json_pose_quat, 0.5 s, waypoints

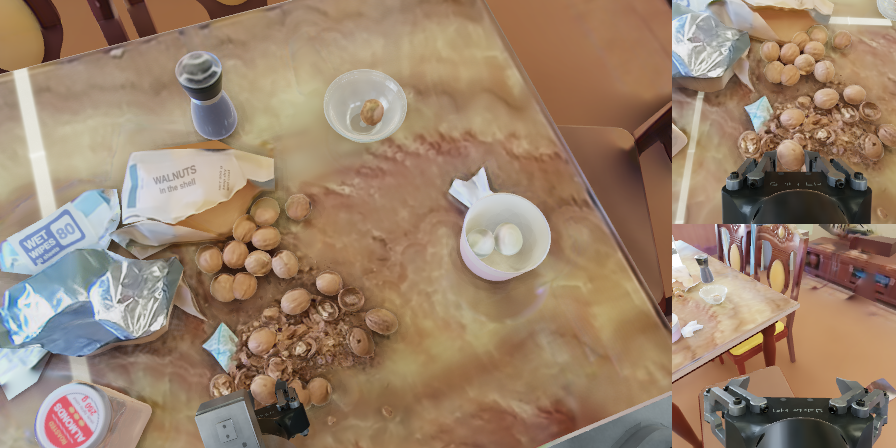R 300 -462 294, 74 31 -60, 39 -92 1, 102. L 522 461 68, 42 -24 -88, -38 -92 7, 32. Camera 421 448 757, 28 -25 -93, -65 -76 1
{"right": {"position": [0.300, -0.462, 0.294], "rotation": [0.085, -0.877, -0.179, -0.438], "gripper": 0.102}, "left": {"position": [0.522, 0.461, 0.068], "rotation": [0.083, 0.952, -0.179, 0.236], "gripper": 0.032}}

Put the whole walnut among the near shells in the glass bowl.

{"left": {"position": [0.587, 0.350, 0.117], "rotation": [0.035, 0.939, -0.259, 0.221], "gripper": 0.015}}
